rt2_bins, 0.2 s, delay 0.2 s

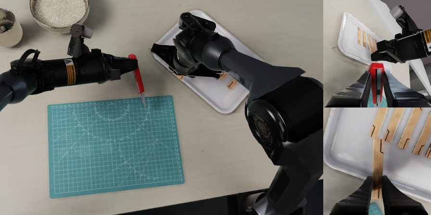R 358 -202 51, 19 -15 -97, -54 -84 2, 13. L 359 -67 105, 14 -95 -28, -57 -31 76, 16. Camera -2 -1 850, 31 -15 -94, -16 -98 10

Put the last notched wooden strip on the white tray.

0 148 122 125 128 129 112 255 128 128 128 128 128 128 255
